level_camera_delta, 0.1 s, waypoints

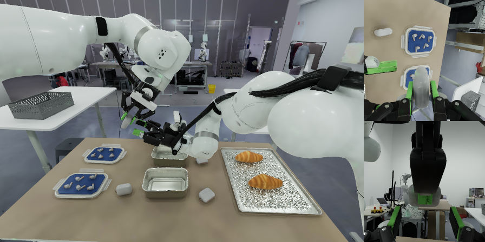R -178 292 548, -89 -44 -12, -13 0 99, 76. L -202 259 544, -61 79 -8, -78 -62 -10, 25. Camera 575, 0 44 90, 100 -1 0

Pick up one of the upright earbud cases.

R485495498499500500499 L500501500500500500475
